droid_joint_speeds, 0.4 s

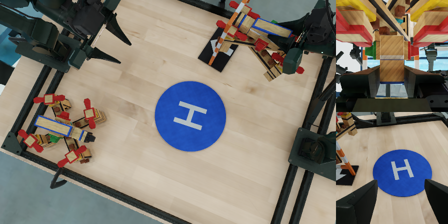R joints 10 49 44 -28 12 9, -9 -167 258, 8 85 -52, 99 -11 -3, 49. L joints -54 71 45 -9 -39 -24, -221 176 223, -16 -88 -45, 98 -18 0, 31. Camera 158 31 766, -14 -7 -99, -38 93 -1

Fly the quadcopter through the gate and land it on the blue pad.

[0.55, 1.07, 0.90, -0.06, 0.49, 0.40, 0.37, 0.40, 0.55, 0.39, 0.31, 0.33, 0.26, 0.74]
